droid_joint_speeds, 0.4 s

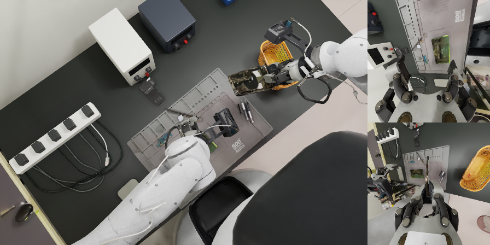R joints -110 -40 119 -135 -8 26 76, 304 -272 269, 38 44 -81, 2 -89 -47, 7. L joints 33 -68 -12 -113 52 -16 -78, 300 -37 178, 21 -29 -93, -96 12 -25, 96. Camera 237 59 1081, 13 -10 -99, -61 -79 0

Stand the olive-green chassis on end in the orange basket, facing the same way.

[-0.18, 0.45, 0.17, 0.07, 0.05, 0.29, -0.01, 1.00, -0.01, -0.10, 0.19, 0.28, -0.09, 0.14, 0.03, 0.20]
